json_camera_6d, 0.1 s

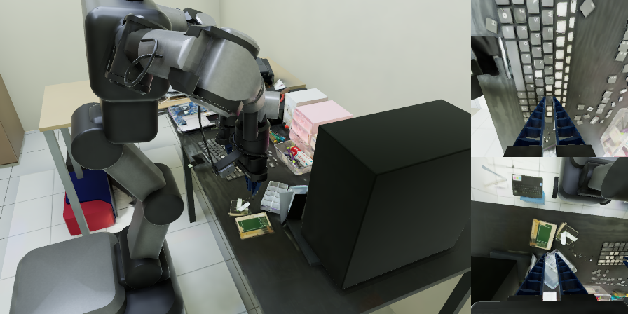R 48 94 989, 1 81 58, -49 -51 71, 19. L -8 0 1287, 0 82 58, 87 -28 40, 14. Camera 774, 0 -81 -58
{"right": {"position": [0.048, 0.094, 0.989], "rotation": [-0.874, 0.288, -0.392, -0.486, -0.507, 0.712], "gripper": 0.019}, "left": {"position": [-0.008, 0.000, 1.287], "rotation": [-0.491, -0.505, 0.710, 0.871, -0.281, 0.404], "gripper": 0.014}}

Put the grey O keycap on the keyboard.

{"right": {"position": [0.048, 0.094, 0.989], "rotation": [-0.874, 0.288, -0.392, -0.486, -0.506, 0.712], "gripper": 0.020}, "left": {"position": [-0.008, 0.001, 1.287], "rotation": [-0.492, -0.505, 0.709, 0.870, -0.280, 0.405], "gripper": 0.012}}
